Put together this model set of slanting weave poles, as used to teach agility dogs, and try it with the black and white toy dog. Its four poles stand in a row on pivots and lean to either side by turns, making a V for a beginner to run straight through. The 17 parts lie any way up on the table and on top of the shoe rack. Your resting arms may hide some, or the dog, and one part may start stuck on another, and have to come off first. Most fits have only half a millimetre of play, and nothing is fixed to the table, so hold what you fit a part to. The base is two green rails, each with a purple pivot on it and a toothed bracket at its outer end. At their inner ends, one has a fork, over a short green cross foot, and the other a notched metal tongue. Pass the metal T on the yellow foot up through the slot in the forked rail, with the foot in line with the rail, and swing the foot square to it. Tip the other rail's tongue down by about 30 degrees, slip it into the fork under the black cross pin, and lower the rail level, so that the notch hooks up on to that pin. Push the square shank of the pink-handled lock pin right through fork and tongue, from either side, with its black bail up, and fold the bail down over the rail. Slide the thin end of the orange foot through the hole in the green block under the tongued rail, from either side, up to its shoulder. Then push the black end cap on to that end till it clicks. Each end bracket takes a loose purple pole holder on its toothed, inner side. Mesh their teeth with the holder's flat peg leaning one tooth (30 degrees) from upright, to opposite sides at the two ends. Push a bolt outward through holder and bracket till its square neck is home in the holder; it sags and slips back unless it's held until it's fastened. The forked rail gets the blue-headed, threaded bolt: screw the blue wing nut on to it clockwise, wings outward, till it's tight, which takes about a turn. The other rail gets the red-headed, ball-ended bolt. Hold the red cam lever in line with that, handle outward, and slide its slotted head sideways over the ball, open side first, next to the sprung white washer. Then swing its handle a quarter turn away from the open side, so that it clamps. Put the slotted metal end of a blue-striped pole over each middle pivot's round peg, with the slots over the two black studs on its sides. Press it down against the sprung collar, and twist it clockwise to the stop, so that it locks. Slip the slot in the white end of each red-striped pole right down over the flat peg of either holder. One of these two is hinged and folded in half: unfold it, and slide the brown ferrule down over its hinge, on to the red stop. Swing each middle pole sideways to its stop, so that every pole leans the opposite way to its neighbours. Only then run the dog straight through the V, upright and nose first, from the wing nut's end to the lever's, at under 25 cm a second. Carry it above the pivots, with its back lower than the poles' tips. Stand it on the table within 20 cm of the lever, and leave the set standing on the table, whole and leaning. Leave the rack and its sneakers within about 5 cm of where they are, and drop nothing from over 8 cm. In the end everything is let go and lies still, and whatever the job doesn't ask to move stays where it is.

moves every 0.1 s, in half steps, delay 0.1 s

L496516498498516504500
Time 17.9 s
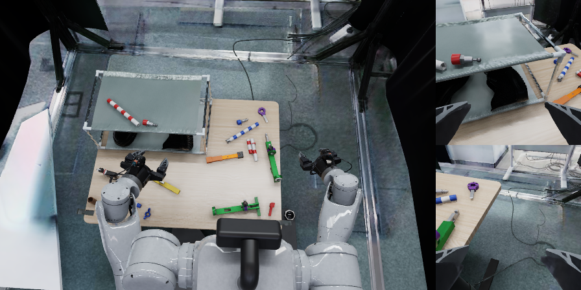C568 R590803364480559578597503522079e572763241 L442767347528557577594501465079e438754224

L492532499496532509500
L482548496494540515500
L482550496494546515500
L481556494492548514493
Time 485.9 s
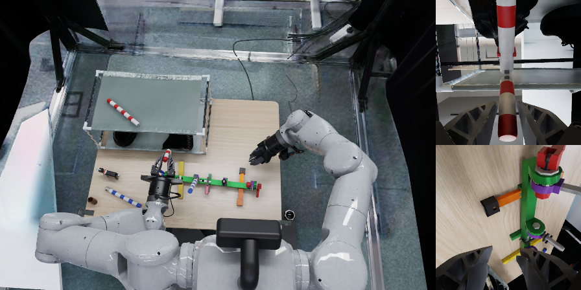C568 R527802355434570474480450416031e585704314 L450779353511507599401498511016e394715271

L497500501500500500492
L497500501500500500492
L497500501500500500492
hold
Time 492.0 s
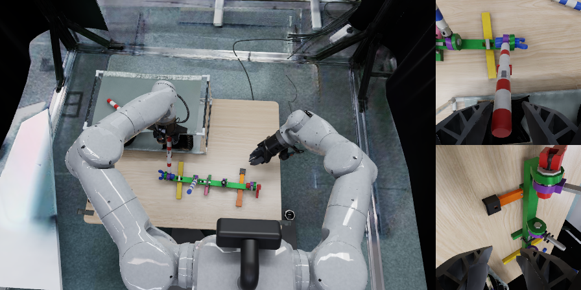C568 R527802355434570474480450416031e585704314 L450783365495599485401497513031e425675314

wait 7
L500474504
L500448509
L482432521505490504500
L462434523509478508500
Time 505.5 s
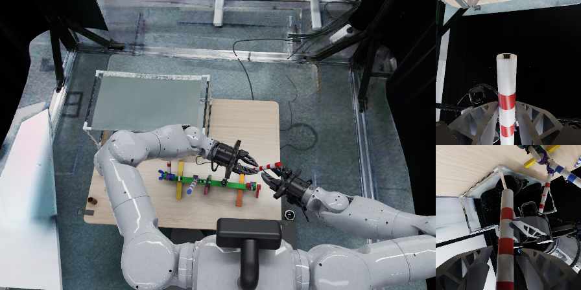C568 R536766335425528560434469431031e630693264 L534774335591529469531504595016e433697320

R496502505
hold
hold
hold
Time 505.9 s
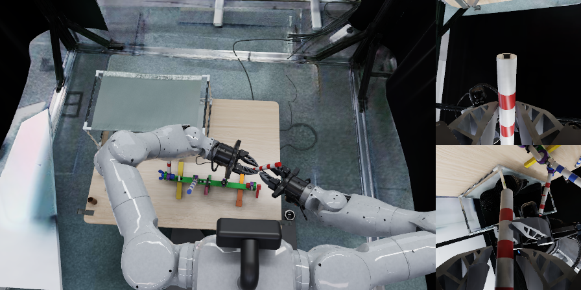C568 R535767335425528559434469431031e630693266 L534774335591529469531504595016e433697320

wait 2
R502500501500500500475
R502500501500500500475
R502502501500500500486
R502502501500500500491
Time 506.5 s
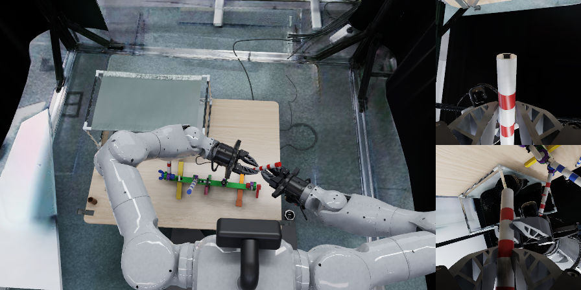C568 R535766336425528559434469431016e630693266 L534774335591529469531504595016e433697320

R502502501500500500491
R502502501500500500491
hold
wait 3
L501500498500502500514
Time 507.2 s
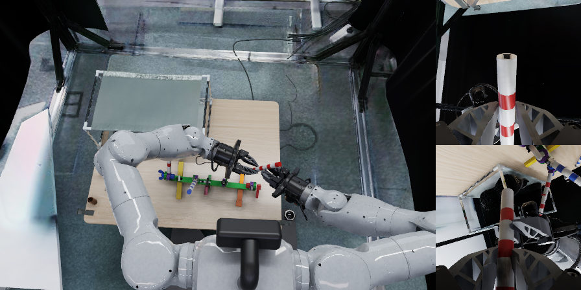C568 R535766336425528559434469431016e630693266 L534774335591529469531504595016e433697320

L501500498500502500507
hold
R496498498
R496498498
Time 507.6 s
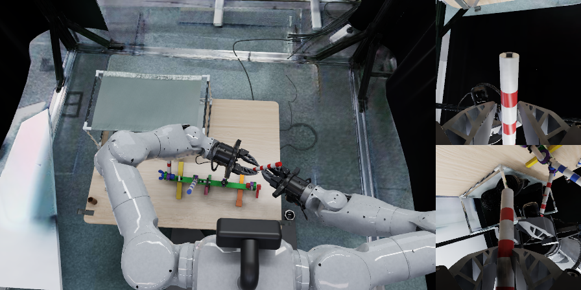C568 R536767336425528560434469431016e630693267 L534774335590529469531504595023e433697320

R496498498
R496498498
R496498498 L500500500500500500508
L500500500500498500508
L500500500500498500505
hold
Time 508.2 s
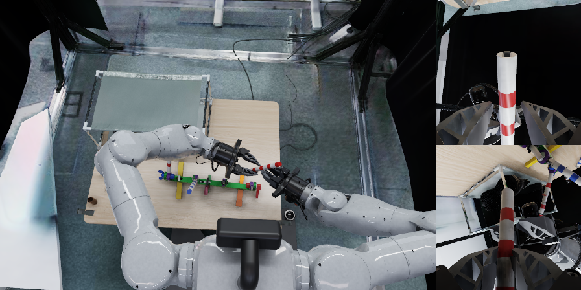C568 R536767336425528560434469431016e630693267 L535774335591529469531504595030e433697320

hold
hold
L490500502
L485496504
L469492511
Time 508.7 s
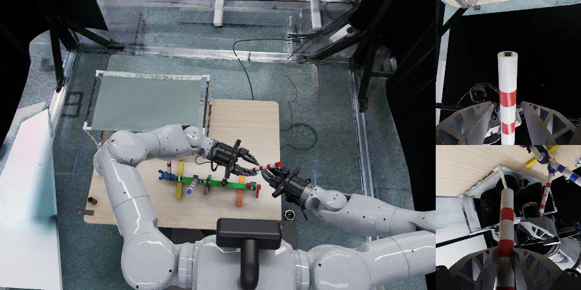C568 R535767336425528560434469431016e630693267 L533773335591529469531504595030e432697320

L461488514
L462490516
L480494511
L483494508
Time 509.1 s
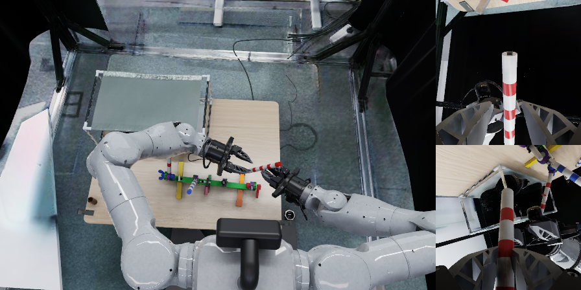C568 R535767336425528560434469431016e630693267 L527771337591529469531504595030e429696318

L482494507
L481494509
L485496509
L488496508
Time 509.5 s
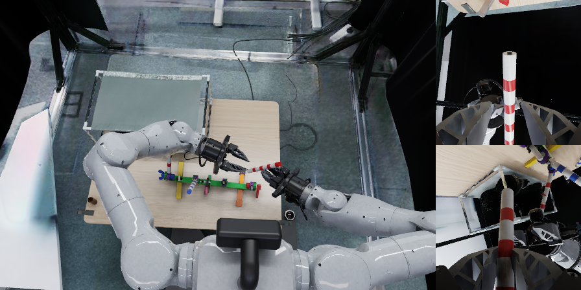C568 R535767336425528560434469431016e630693267 L524770338591529469531504595030e427695317

L489496506
L489496506
L489498506
L491498507
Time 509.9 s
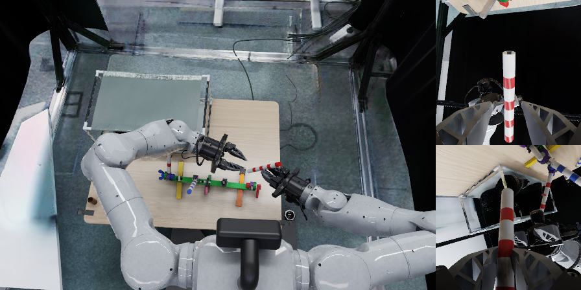C568 R535767336425528560434469431016e630693267 L522770339591529469531504595030e426695317

L494498504
L497500503
hold
hold
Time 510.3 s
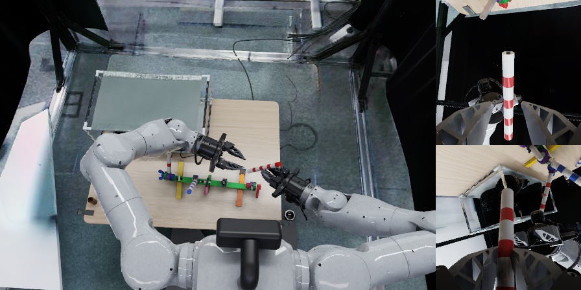C568 R535767336425528560434469431016e630692267 L521769339591529469531504595030e425694316

hold
R497504492506486492490 L481488503
R494508484512472483490 L466476503
R498510484517466477490 L455466504
R496512483518464475490 L453462503
R495512482520460474490 L452462505
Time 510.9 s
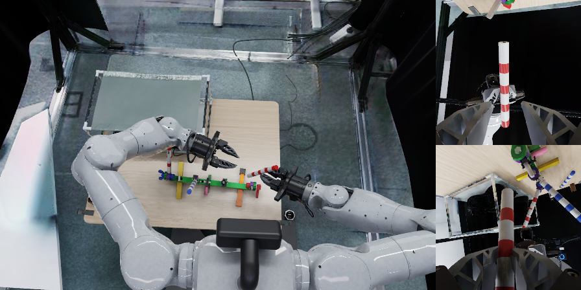C568 R533769331417535544449485415016e629690268 L512764340591529469531504595030e420691313

R494512480521456472490 L453464503
R495514481522454470490 L460470502
R494512480523454468490e490484522 L468474503
R494514478523452468490e490482524 L484486502
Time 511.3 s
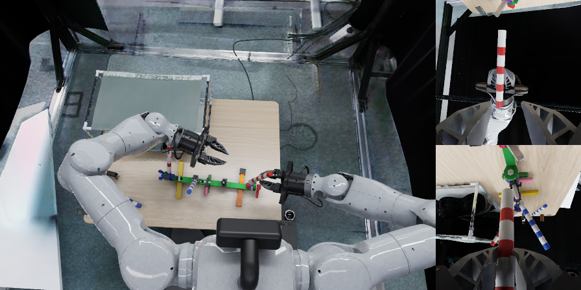C568 R532772326415548521480507402016e627686273 L504758341591529469531504595030e415688309

R492510479523452468490 L496494500
R492512479523452468490
R490510478524450469490
R490510478522454470490
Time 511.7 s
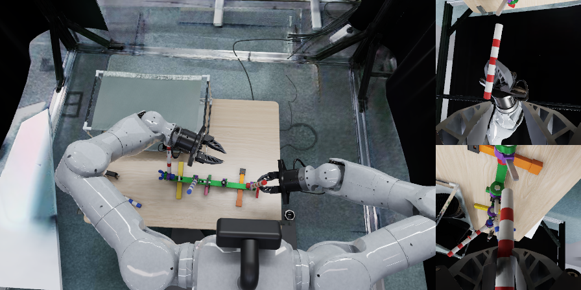C568 R530775320424565502518523404016e624681280 L503757341591529470531504595030e414687308

R492508479518456473490
R492508479518458475490
R493510482519460476490
R493510482517462477490
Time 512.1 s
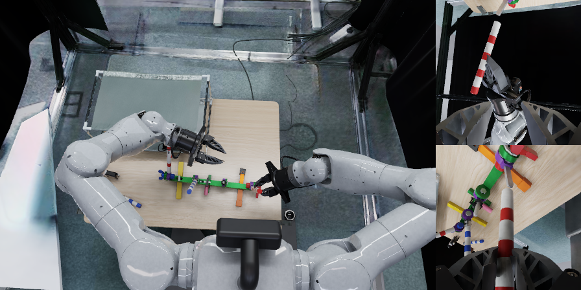C568 R529777316439578491550529418016e617675288 L503757341591529469531504595030e414687308

R493508482517464477490
R495508482516466479490e468480529
R495506482513468480490e468482528
R493506486512472483490
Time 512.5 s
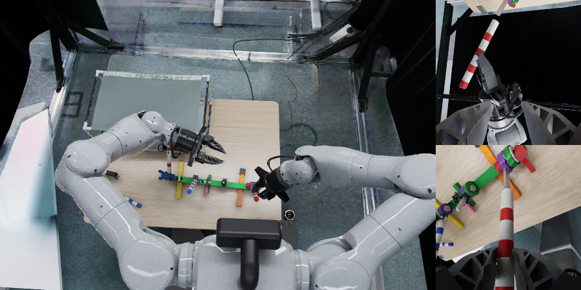C568 R528779313455588487572527436016e610670295 L503757341591529469531504595030e414687308

R494506484511474485490
R499504493507486490490
R499500497502496496490
hold
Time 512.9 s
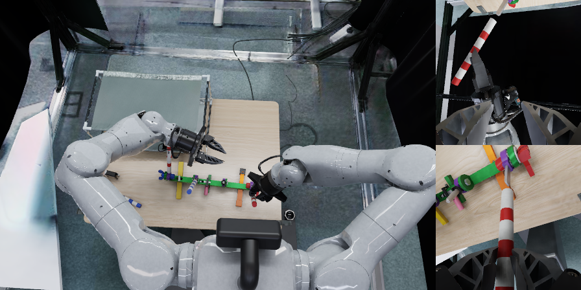C568 R527780311462592486580525445016e606668298 L503757341591529469531504595030e414687308

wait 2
R502504505
R503510508
R503514508502498501490
R501514507
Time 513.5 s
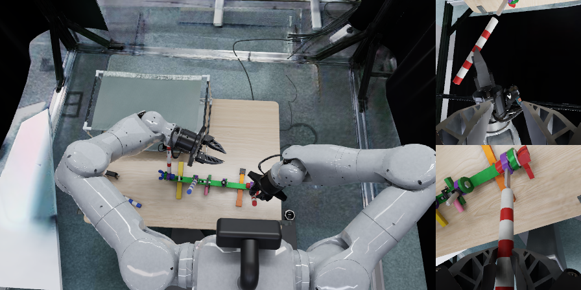C568 R527781312462592487580525446016e605668299 L503757341591529469531504595030e414687308

R503510503e488494508
R502506501e489492506
R504502500
hold
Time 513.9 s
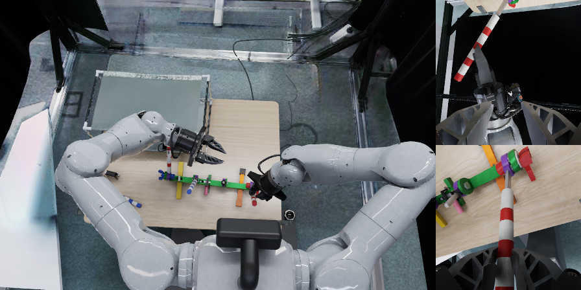C568 R527783312462592487581525447016e604668300 L503757341591529469531504595030e414687308

hold
R501504503
R502508505
R501512507
R502514505
R501508503
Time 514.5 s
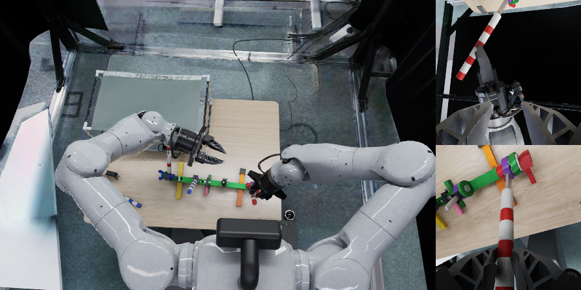C568 R527784313462592487580526446016e603669300 L503757341591529469531504595030e414687308

R502504501e489492504
Re489492504
hold
hold
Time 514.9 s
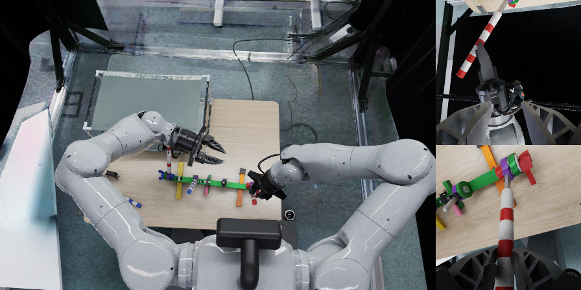C568 R527784313462592487581525446016e602668301 L503757341591529469531504595030e414687308

hold
R500508504
R500514509
R502520510
R502520510
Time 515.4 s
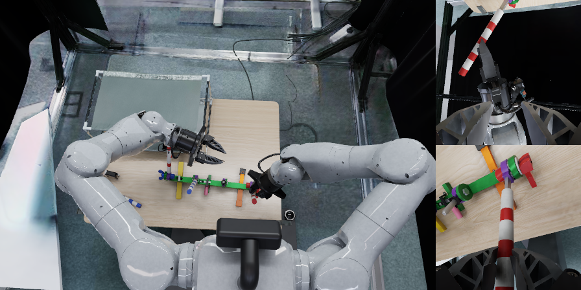C568 R528786315462592487580526446016e601669302 L503757341591529469531504595030e414687308

R501520507
R501518507e479498513
R502514505497500501490e479494513
R503512508
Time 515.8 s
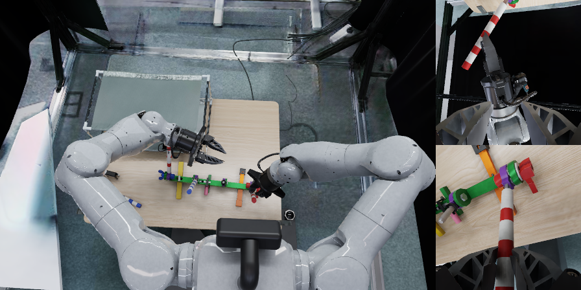C568 R528790316462591486580526446016e599670305 L503757341591529469531504595030e414687308

R503512508
R500512504
R501510503
R502508501e484492506
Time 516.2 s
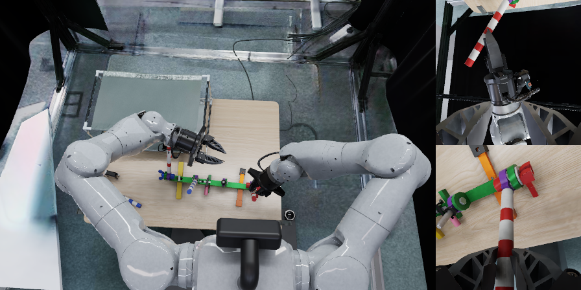C568 R528791318462591486580525446016e597671306 L503757341591529469531504595030e414687308

R500504500e485490504
hold
hold
hold
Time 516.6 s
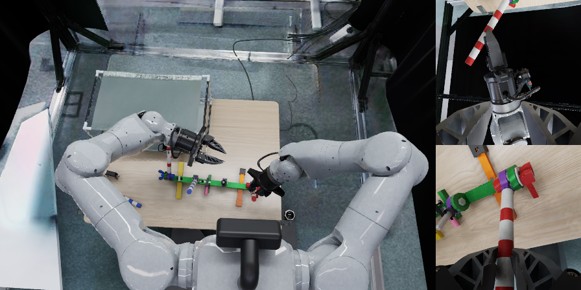C568 R528792318462591486580525446016e595670307 L503757341591529469531504595030e414687308

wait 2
R500500500500500500516
R500500500500500500516
R500500500500500500512
hold
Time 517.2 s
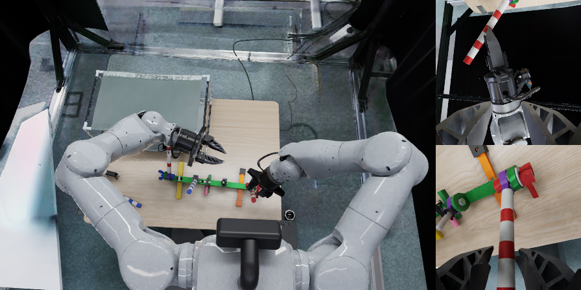C568 R528792318462591486580525446030e595670307 L503757341591529469531504595030e414687308

hold
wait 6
L471514496500498509500
L445526491498494519500
L432530490499490523500
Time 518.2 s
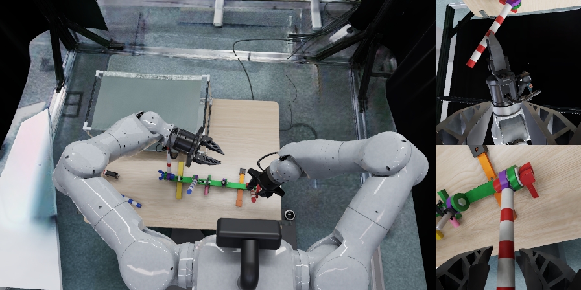C568 R528792318462591486580525446030e595670307 L498760340589535471528507596030e412686306

L458516492501494513500
L456516492499494513500
L443526490497492521500
L432530490499490523500
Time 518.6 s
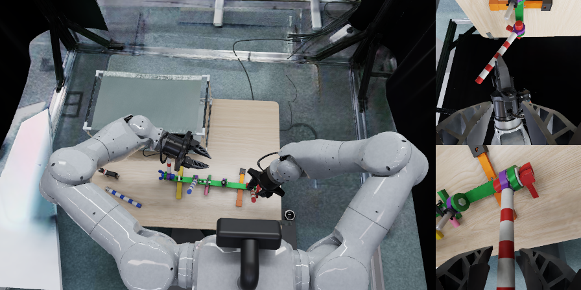C568 R528792318462591486580525446030e595670307 L487765338585546475522511597030e407683301

L459516495501496513500
L457518494500496515500
L442526492499492522500e473500462
L432528490499490522500e467502455
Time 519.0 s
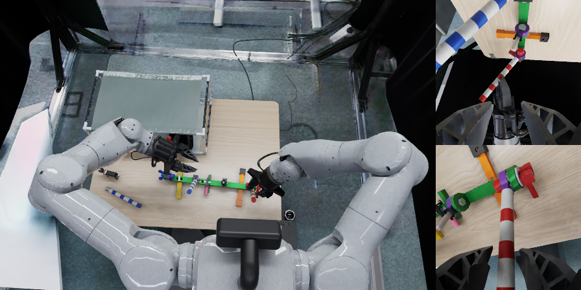C568 R528792318462591486580525446030e595670307 L476770336579557479516515598030e403681295

L459514495499494513500
L459516495500494515500
L443526490500494520500
L433528488499492522500
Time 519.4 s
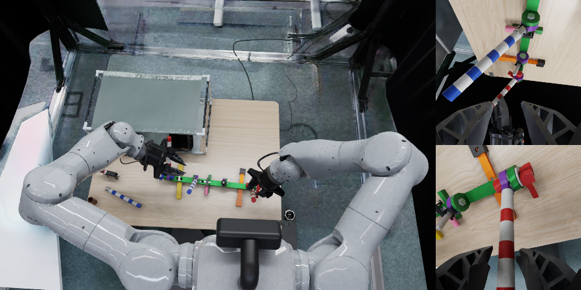C568 R528792318462591486580525446030e595670307 L465774335573566482509516598030e399680289

L457518494498494514500
L457516494500494515506
L442524492500492520506e482508466
L432528490499490522500
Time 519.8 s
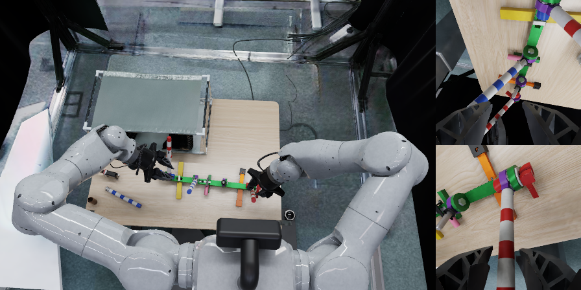C568 R528792318462591486580525446030e595670307 L454779333564576485502518598035e396680283

L457516494499494513500
L457516494498494514500
L442526492499492522500
L432530490499492522500
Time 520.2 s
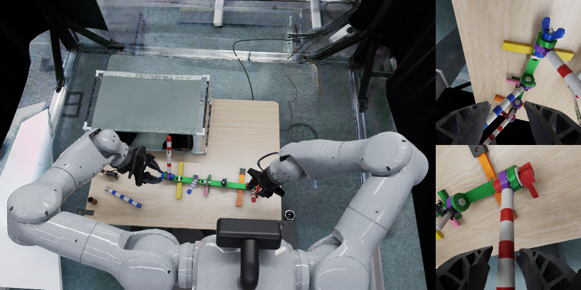C568 R528792318462591486580525446030e595670307 L443784331554583487494519598035e394682278

L458516492501494513500
L454518495500494515505
L444524493498492519505
L432528490499490523500
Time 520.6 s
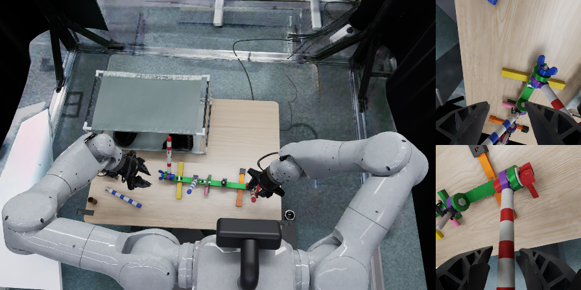C568 R528792318462591486580525446030e595670307 L433788329544589489487519597039e392683274

L452518494500494515500e494514480
L457518494501494513500e495514482
L441524494500492520500
L430528491499492523500
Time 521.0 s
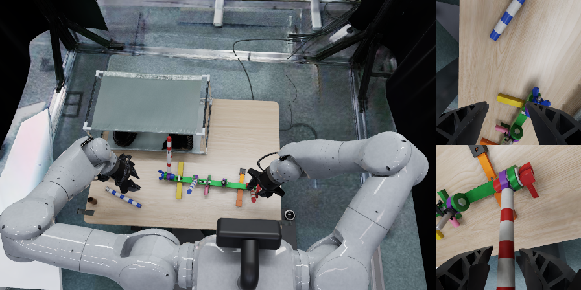C568 R528792318462591486580525446030e595670307 L422793327533594490479517596040e391684271

L454518495498494514500
L453518493498494514500
L439524491499492522500
L428528490499490523500
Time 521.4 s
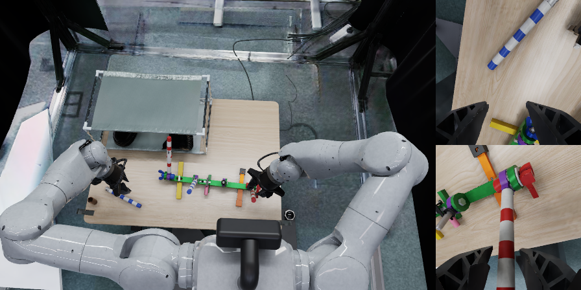C568 R528792318462591486580525446030e595670307 L410797326520597491473515595040e391685270

L455518493500494515500
L451520492499494517505
L440524491497494521505
L427530488497492523500
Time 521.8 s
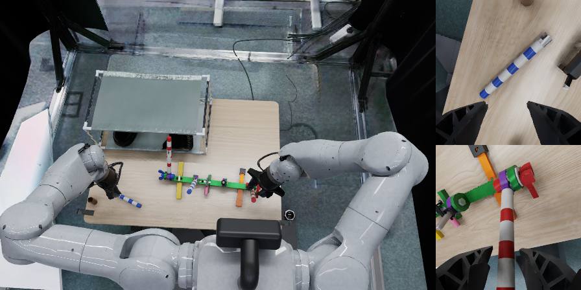C568 R528792318462591486580525446030e595670307 L400802324508599490466512593044e391685270

L450518494500494515500
L451518492499494517500
L440524491499494522500
L433528488497492523500
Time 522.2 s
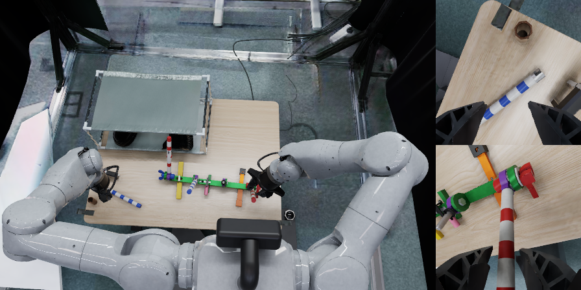C568 R528792318462591486580525446030e595670307 L389807322496599490460507591044e391685273

L451518492498494514500
L460514496499496513500
L462514497501496513500
L465514496499496513500
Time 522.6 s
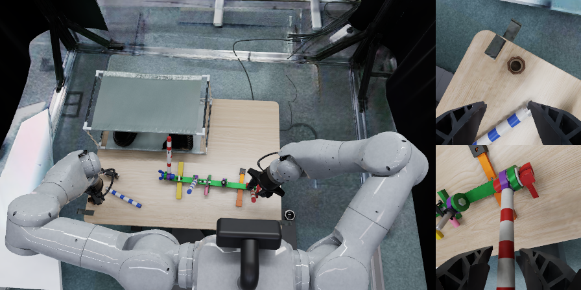C568 R528792318462591486580525446030e595670307 L380810321486598489456504590044e392686276

L471510496499496508500
L476508500499498508500
L480506500499498506500
L485504500500500504500
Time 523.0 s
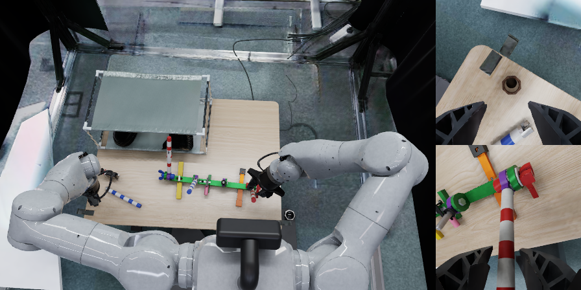C568 R528792318462591486580525446030e595670307 L375812320481597487454502589044e393687278

L487504501500498504500
L487504501
L487504501500500504500
L486504503502500505500
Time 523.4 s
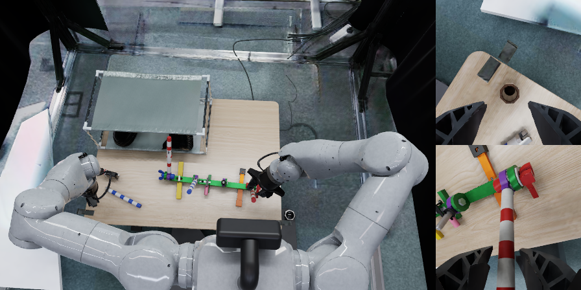C568 R528792318462591486580525446030e595670307 L372813319479597487453501588044e393687279

L492502503
L497500503
L497498503
L497498503
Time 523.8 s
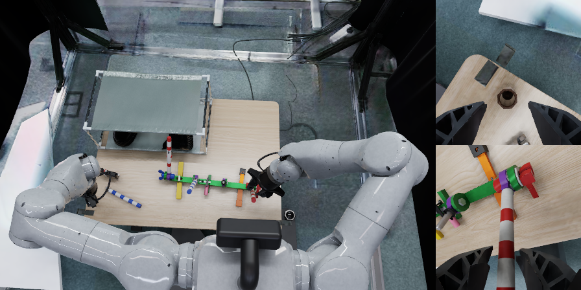C568 R528792318462591486580525446030e595670307 L371813320477597488453500588044e392687277

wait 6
L508476491503496499500
L520452480505492498500
L527464483518476493500
L522480494530464491500
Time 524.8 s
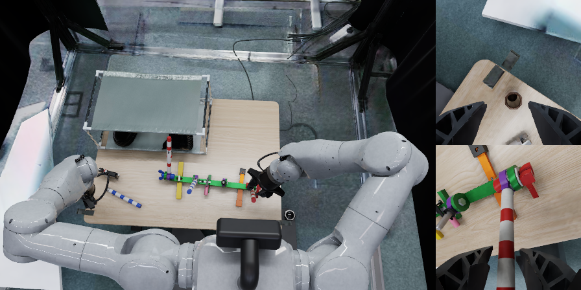C568 R528792318462591486580525446030e595670307 L373807317479597491447496584044e391685269

L513492490534454491500
L502498486534454493500
L501504483534454493500
L502506481534454491500
